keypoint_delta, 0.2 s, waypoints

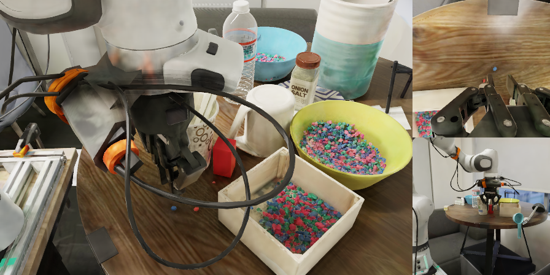R -57 348 305, 0 100 0, -59 0 81, 27. Camera 407, -2 66 75, 100 3 0

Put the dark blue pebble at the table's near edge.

R500504498500500500500500500
